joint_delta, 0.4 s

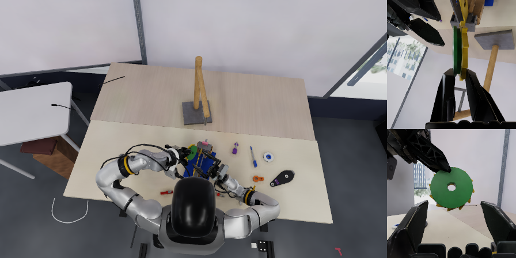R joints -34 -56 75 -7 45 -58 0, 252 -13 178, 47 80 37, 86 -51 1, 65. L joints -74 74 -38 -35 27 -35 -56, 263 35 230, 56 -55 -62, 48 82 -29, 13. Camera -91 8 1041, 49 1 -87, 7 -100 2

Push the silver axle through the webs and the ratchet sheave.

R764283494339304489253467 L308226302643443618217487
